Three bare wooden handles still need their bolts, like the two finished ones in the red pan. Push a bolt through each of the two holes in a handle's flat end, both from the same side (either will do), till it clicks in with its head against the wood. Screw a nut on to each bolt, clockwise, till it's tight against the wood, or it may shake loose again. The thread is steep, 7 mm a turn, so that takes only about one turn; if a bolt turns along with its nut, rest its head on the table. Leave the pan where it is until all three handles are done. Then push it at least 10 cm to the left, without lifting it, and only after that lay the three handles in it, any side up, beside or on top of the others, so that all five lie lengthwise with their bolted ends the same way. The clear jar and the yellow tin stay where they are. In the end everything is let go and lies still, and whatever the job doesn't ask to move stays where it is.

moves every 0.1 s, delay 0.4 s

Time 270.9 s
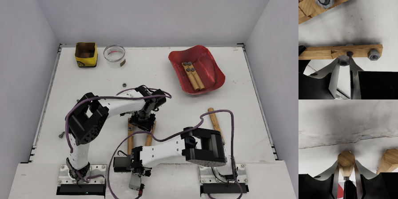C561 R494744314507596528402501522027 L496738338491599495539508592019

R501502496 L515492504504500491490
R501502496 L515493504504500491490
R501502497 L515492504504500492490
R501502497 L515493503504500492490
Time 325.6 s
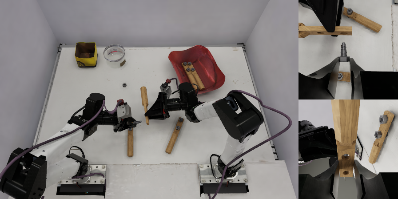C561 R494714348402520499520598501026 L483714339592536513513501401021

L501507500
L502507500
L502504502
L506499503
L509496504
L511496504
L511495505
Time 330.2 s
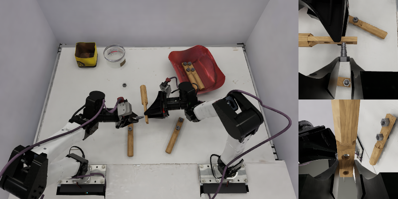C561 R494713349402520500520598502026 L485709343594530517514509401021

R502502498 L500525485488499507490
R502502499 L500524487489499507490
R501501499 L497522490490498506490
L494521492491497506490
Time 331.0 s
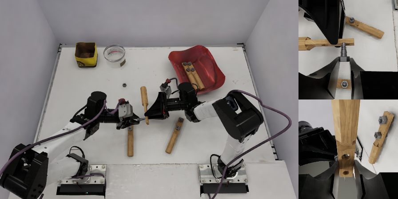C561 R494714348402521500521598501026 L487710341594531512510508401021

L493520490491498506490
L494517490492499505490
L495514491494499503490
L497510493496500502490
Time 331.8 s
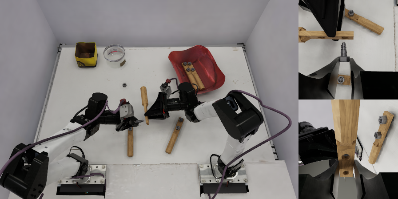C561 R494714348402521500521598501026 L485715339592537513514501401021

L501497502
L501497501
L501497501
L501497502
L501497502
L501497501
L501497501
L501497501
L501497501
L501498501
L501497501
L500497502
L499496503
L502496503
L506495502
L508495503
L509494504
L510494505
L509494506
L506495507
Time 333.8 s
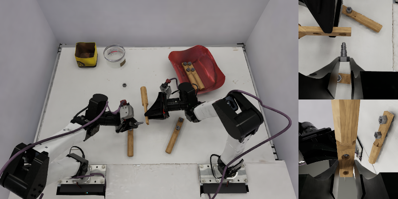C561 R494714348402521500521598501026 L486716339592537512513500401021

L503496507
L502496507
L501497506
L501497506
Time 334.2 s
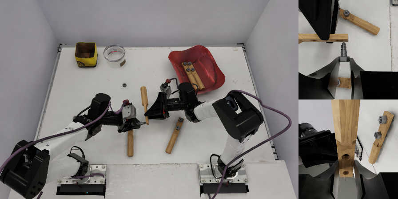C561 R494714348402521500521598501026 L488715338592537510511499401021

L501497505
L501497504
L501498503
hold
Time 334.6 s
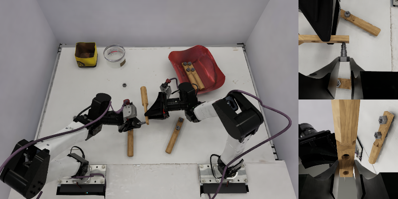C561 R494714348402521500521598501026 L488715339592537511512499401021

L500502499
L500502498
L500501498
hold
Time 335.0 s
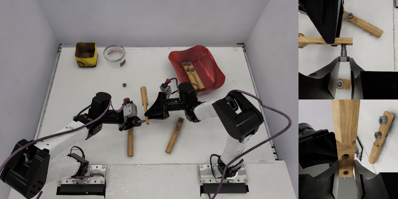C561 R494714348402521500521598501026 L489714340592537513513501401021

hold
hold
hold
hold
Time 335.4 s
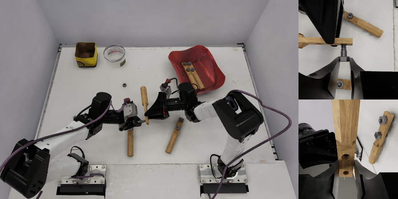C561 R494714348402521500521598501026 L489714340592537513513501401021

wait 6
L502501500
L505500500
L507500500
L505500502
L504499503
L504499503
L504499502
L503499502
L503498502
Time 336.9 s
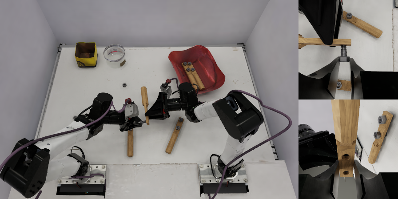C561 R495714348402521500521598501026 L490714340592537513513500401021

L503498502
R499498500 L503498502
R499498500 L503498501
R499498500 L501498501
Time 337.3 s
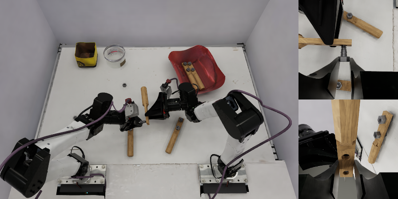C561 R495715348402521500521598500026 L490714340592538513514500401021

R499498500
hold
hold
hold
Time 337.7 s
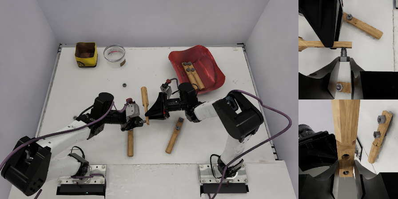C561 R495715348402521500521598500026 L491714340592537512513501401021

hold
L505498501
L512497501
L519495502
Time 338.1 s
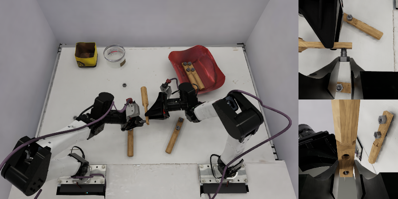C561 R495714348402521500521598501026 L491714340592537512513501401021

L522495503
L517496503
L516495503
R497498499 L519492501
R496497498 L518491501502502497490
R495497497 L516491500503503497490
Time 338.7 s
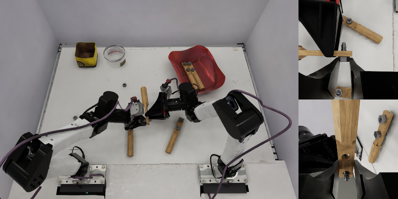C561 R495715348402521500521598500026 L495713341591539513514499401021

R493495496 L515490498503504496490
R493495496502498501490 L511490498504504496490
R493495496502498502490 L508491498504504496490
R493495496502498502490 L505492497504504496490
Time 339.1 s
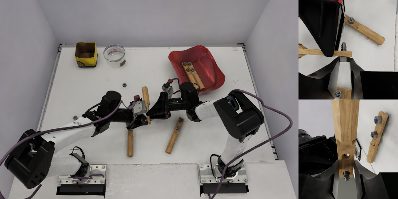C561 R496716349403522501522597499026 L496714342590541514517498401021

R493494496502498502490 L502493497504504496490
R493494496502498502490 L499493497504504496490
R493494496502498502490 L497494496504504496490
R493495496502498501490 L497495495504504496490
R494496496 L499496495504504496490
R495497498 L500497496504504497490
R497497499 L501497498505504497490
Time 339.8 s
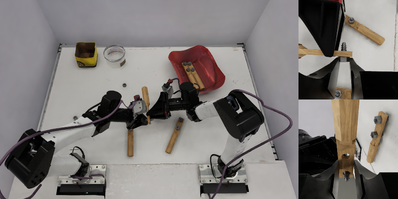C561 R496715349402522501522598499026 L496714342590541514517497401021

R497497500 L501497498505503497490
R497497500 L501497498505503497490
R497497500 L501497498505503497490
R497497500 L501497498504503497490
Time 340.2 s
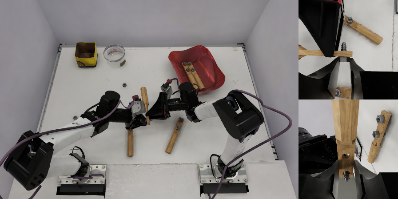C561 R495715348402521500521598500026 L495714341591540513516497401021

R497497500 L501497498504503497490
R497497500 L501497498505503497514
R497497500 L502496498505503497510
R497497500 L502497499505503497509
R500498503 L501498498504502498500
R500498504 L501498499503502498500
R500498504 L501498499
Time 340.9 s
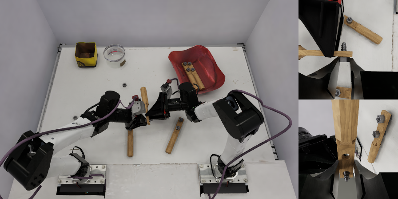C561 R495715347402521499521598500026 L495713341591539513515497401031

R500498503 L487502498
R500499503 L473506496
R501500502 L460511494498497502513
R503502501 L453516493494493505513
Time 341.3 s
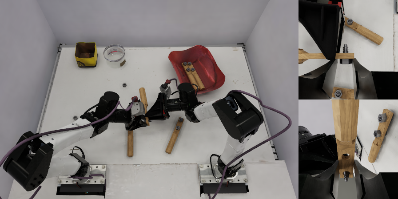C561 R494715347402521498521598500026 L495713341592538513514500401030

R504504500 L452522488490490509509
R504504500 L450527486486488511500
R503504500 L449531484483487513500
R503504500 L448533482482486513500
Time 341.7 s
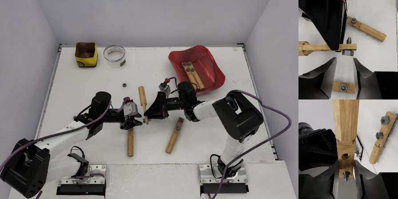C561 R494713348402520499520598502026 L487711343593533518517506402042

R503504499 L448534480480487513500
R502504498 L448534478480487512500
R502504498 L449533477480487511500
R502503498 L451529476480487510500
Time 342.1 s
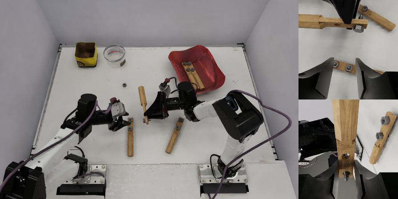C561 R494713348402520499520598502026 L473712344587538530530506405043

R502503498 L453524476482488509500
R502503499 L455520477483489508500
R501501499 L456516479484489508500
L458514479484489507500
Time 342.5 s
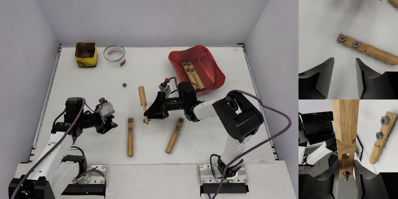C561 R494714348402521499521598502026 L457719343577549540546502411043

L458514478484489506500
L458515478483489506500
L457515478484489507500
L458514478484489507500
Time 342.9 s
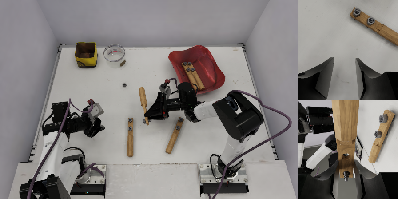C561 R494714347402521498521598501026 L442722342566557549559501419043

L458514478484488507500
L459512479484488507500
L460512479484488506500
L460512480484487505500
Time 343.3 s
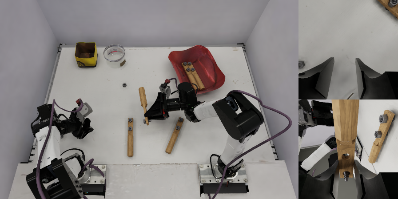C561 R494714347402521499521598501026 L427727341554565553570499429043

L459512480484487504500
L460512481485487504500
L472509483487491503500
L476507485489492503500
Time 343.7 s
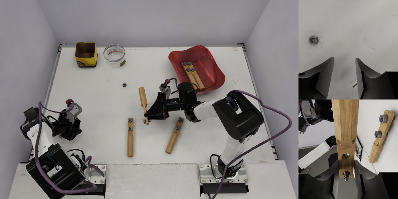C561 R494714347402521499521598501026 L412730340541572556580501440043

L480506486489493502500
L479506487489492501500
L481506487490492500500
L489504487491494499500
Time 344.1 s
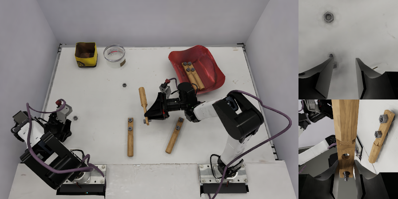C561 R494714347402521499521598501026 L402733338531578555586502449043

L494506487491495498500
L497508488491496497500
L498510487491496496500
L499511487491496496500
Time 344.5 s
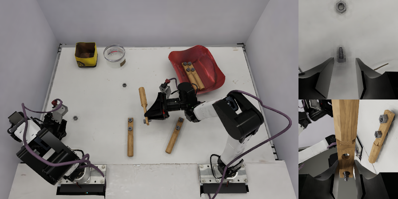C561 R494714347402521499521598501026 L395734337524580555589504454043

L500512486491496496500
L501513486491496496500
L504512485491496495500
L506511484491496495500
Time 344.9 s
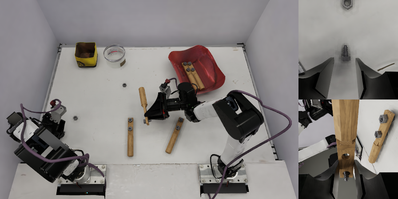C561 R494714347402521499521598501026 L392736337522581554589506455043

L509509483491497494500
L511509482491497493500
L512510481490497492500
L513510482490497492500
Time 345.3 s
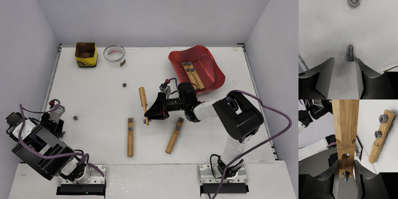C561 R494714347402521499521598501026 L390737338520581555589508456043

L513509483491497493500
L512506486493498494500
L511504489494499494500
L509502492496499496500
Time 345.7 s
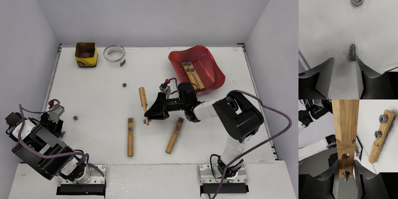C561 R494714347402521499521598501026 L389737338519582554590508457043

L506500496498499497500
L502499499
hold
L499499502
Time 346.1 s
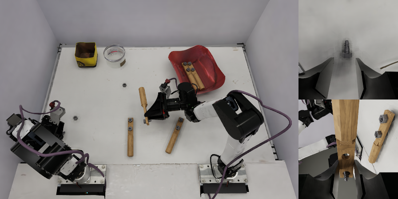C561 R494714347402521499521598501026 L392739334523584549591501458043

L498498502
L498499502
L499499502
L499499502
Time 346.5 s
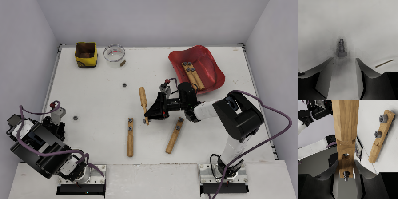C561 R494714347402521499521598501026 L393739334523584549591499458043

L499499502
L499499502
L499499502
L499499502
L499499502
L499499502
hold
L499504502
L499507503500499500500
L499510504
L500509503
L500510502
L501510501
L502512501
L502512500
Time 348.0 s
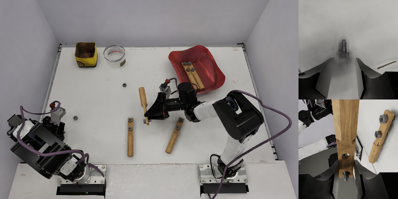C561 R494714347402521499521598501026 L392740334522584550591501459043

L501509501
L501506501
L501505501
L502504500
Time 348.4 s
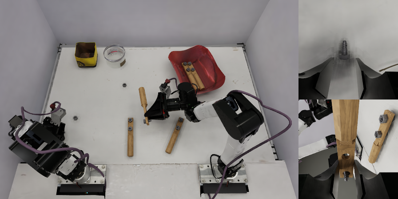C561 R494714347402521499521598501026 L392743334521584550592500460043

L503504499
L503504499
L503504499
L502503500
